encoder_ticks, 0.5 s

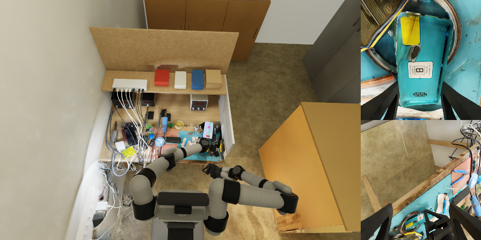R joints -48 91 -85 -127 -61 -22 -7, 247 -165 140, 18 54 -82, 25 78 57, 67. L joints -39 -22 -71 -44 -38 45 -68, 455 -119 22, 3 11 -99, -97 25 0, 47. Camera -110 21 1369, 51 0 -86, 5 -100 3
1500,3085,1075,600,1358,1797,1966,67,1603,1801,1236,1549,1611,2555,1269,47

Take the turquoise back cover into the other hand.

1501,3078,1080,605,1374,1790,1966,68,1566,1869,1204,1449,1654,2591,1255,34
